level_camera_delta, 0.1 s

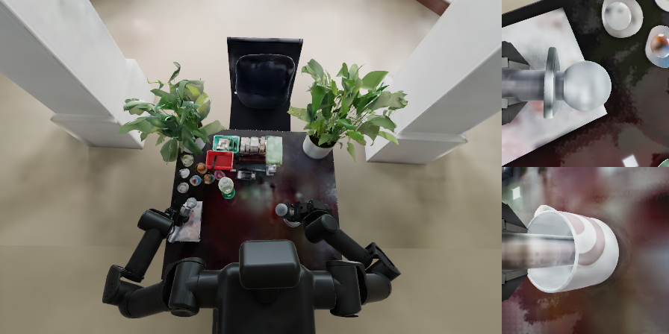R 189 1226 209, -45 89 4, -8 0 -100, 37. L -343 1309 210, 12 97 23, 90 0 -44, 27. Camera 1339, 0 94 35, 100 0 0

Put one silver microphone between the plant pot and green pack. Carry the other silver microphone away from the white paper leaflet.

R498491500500500500463 L502492498500500500473
